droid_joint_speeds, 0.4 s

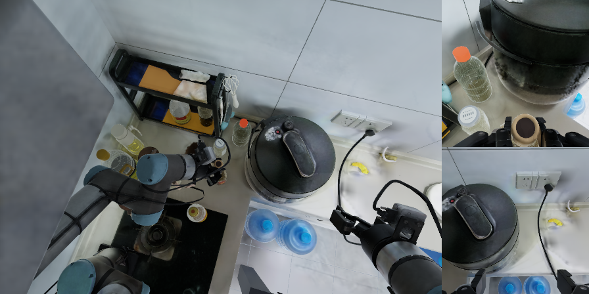R joints -72 -53 -113 -77 81 -163, 373 -370 427, 48 -2 -88, -2 -100 1, 87. L joints -98 -88 -130 -25 65 -141, 457 -5 202, 36 -48 -80, -80 -61 1, 33. Camera 268 -62 1020, 30 8 -95, 26 -97 0

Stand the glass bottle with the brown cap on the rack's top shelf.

[0.00, 0.00, 0.00, 0.00, 0.00, 0.00, 0.00, 0.00, 0.00, 0.01, -0.01, 0.00, 0.00, 1.00]
